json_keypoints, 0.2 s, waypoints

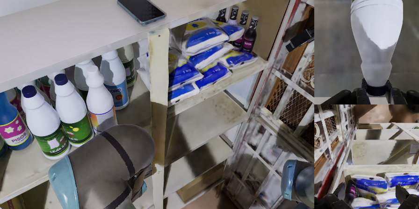R 376 -285 219, 48 -1 -88, 1 100 0, 87. L 665 428 -94, 100 0 -5, 0 100 0, 32. Camera 20 443 712, 57 -36 -74, -54 -84 0
{"right": {"points": [318.2, -284.1, 324.2, 374.9, -338.6, 218.9, 376.2, -231.5, 218.7]}, "left": {"points": [544.9, 427.8, -87.9, 664.8, 453.5, -94.0, 664.7, 401.6, -94.2]}}

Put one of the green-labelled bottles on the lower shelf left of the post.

{"right": {"points": [317.0, -279.1, 323.5, 374.9, -322.8, 218.9, 376.0, -237.2, 218.7]}, "left": {"points": [544.8, 427.1, -89.0, 664.5, 465.8, -95.4, 664.8, 389.3, -95.6]}}
